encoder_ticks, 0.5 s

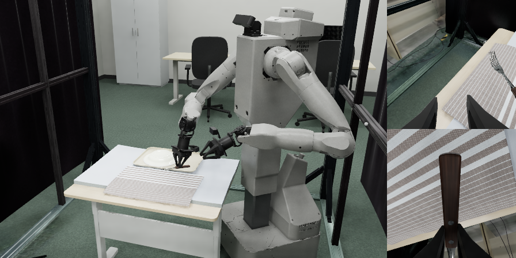R joints -42 -21 71 94 67 46 73, 520 89 118, 25 12 -96, -40 92 1, 13. L joints -24 44 -15 -131 45 18 -40, 450 244 227, 93 1 -38, 2 -100 2, 31. Camera 1003 1642 906, -32 -88 -34, -94 34 0
1571,1806,2853,3120,2814,2575,2879,13,1776,2548,1872,554,2558,2248,1593,31

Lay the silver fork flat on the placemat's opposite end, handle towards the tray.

1579,1797,2855,3138,2818,2571,2875,0,1776,2548,1872,554,2558,2248,1593,32
